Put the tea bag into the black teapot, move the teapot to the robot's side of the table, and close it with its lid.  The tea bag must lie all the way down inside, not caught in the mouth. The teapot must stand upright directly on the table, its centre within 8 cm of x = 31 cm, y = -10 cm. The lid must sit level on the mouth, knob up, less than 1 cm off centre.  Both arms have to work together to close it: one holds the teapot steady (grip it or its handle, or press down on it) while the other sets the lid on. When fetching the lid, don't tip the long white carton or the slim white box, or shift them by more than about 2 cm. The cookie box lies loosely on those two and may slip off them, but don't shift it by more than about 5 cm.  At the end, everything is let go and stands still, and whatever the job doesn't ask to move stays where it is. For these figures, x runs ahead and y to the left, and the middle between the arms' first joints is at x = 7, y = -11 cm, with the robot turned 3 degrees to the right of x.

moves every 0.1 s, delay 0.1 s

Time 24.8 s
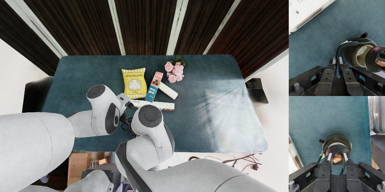C566 R488670274483598503475498403021e548530207 L471680287518598487573478435005e440531222

R496518503
R496514504
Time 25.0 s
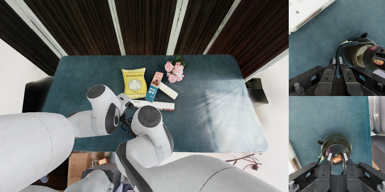C566 R488672274483599502475498403021e547530208 L471680287518598487573478435005e440531222

R496509504
R496506504503500502490
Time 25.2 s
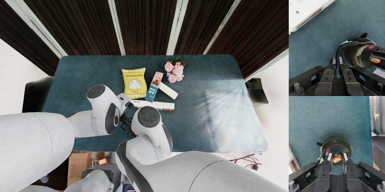C566 R488674274483599502475498403021e546530211 L471680287518598487573478435005e440531222

R496503504503500502490
R496502503503500502490
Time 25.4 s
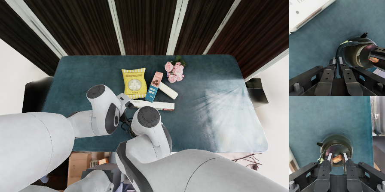C566 R488675274483599502475498403021e546531211 L471680287518598487573478435005e440531222

R497502503503500502490
R497502503502500502490
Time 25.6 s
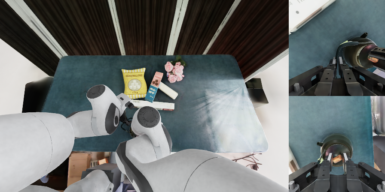C566 R487675274483598503475499403021e545531211 L471680287518598487573478435005e440531222

R498502501
R499502500
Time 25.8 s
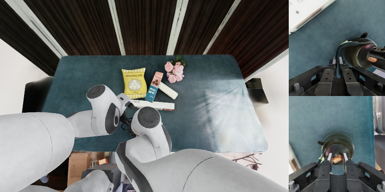C566 R487675275482598504475499403021e545531212 L471680287518598487573478435005e440531222

R499502499
R499502498
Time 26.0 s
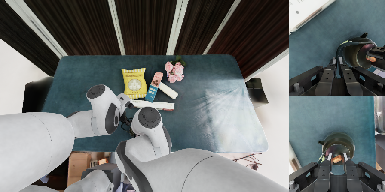C566 R487675275482598504475499403021e545531212 L471680287518598487573478435005e440531222

R500502498
R501501498
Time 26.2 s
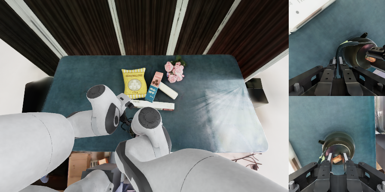C566 R486675275481598505475500403021e545531212 L471680287518598487573478435005e440531222

R501501498
R502501498
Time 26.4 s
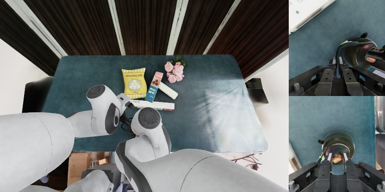C566 R486675275481598505475500403021e545531212 L471680286518598487573478435005e440531222

R502501498
R502501498500500499518
R502501499500500499518
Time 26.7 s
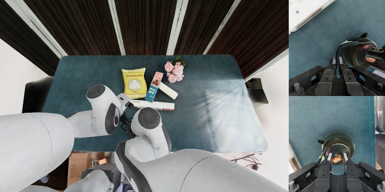C566 R486675275481598505475500403021e545531212 L471680286518598487573478435005e440531222

R502501499500500499518
R501500500500500500511
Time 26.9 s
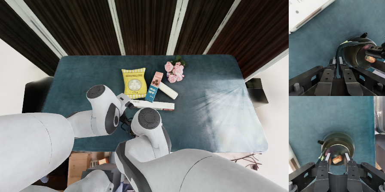C566 R487676274482598504475499403036e545531212 L471679286518598487572478435005e440531222

R500498502
R500497502
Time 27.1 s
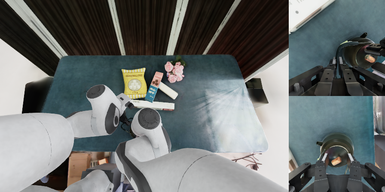C566 R487676274482598504475499403039e544531213 L471679286518598487572478435005e440531221

R500497502
R500497502
R499497502
R499497501
R499497501
R500497501
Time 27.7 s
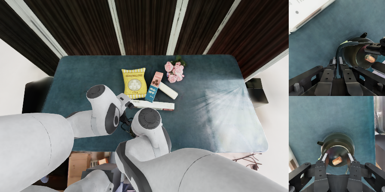C566 R487676275482598504475499403039e545531212 L471679286518598487572478435005e440531221

R500497500
R501497500
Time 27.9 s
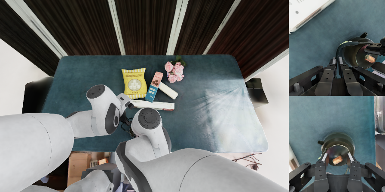C566 R487675275481598504475500403039e545531212 L471679286518598487572478435005e440531221

R502492499
R504487498
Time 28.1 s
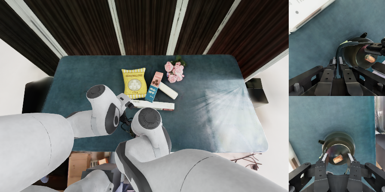C566 R486675275481598505475500403039e545531212 L471679286518598487572478435005e440531221

R509475496 L500500501500499500523
R515464494 L500500501500499500523
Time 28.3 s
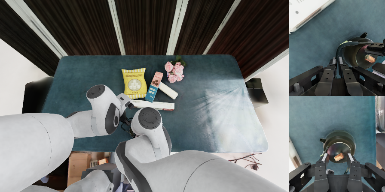C566 R486673276481598506475501403039e546530210 L471679286518598487572478435006e440531221

R522453493 L499497501500499500521
R528446493 L499494501500499500512
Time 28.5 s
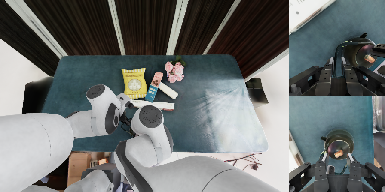C566 R487667275480598505476500403039e550530204 L471679287518598488572478435025e439530221

R531450493 L496484502
R532456493 L493474504
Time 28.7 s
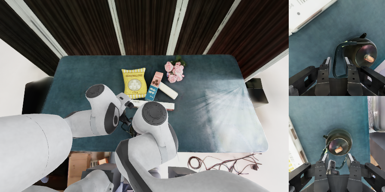C566 R489658275479598505476499403039e555529195 L471678287518598488572478434028e439530219

R527471493500501497500 L489461508
R521483494499501497500 L485452511
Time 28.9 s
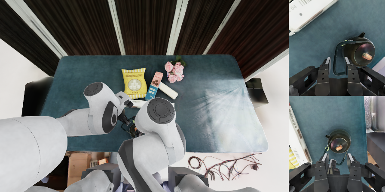C566 R492652275478598505476500403039e559530188 L470673288518598487572478434028e438530215

R516494495499501496500 L483452512
R513500496498501496500 L484456512
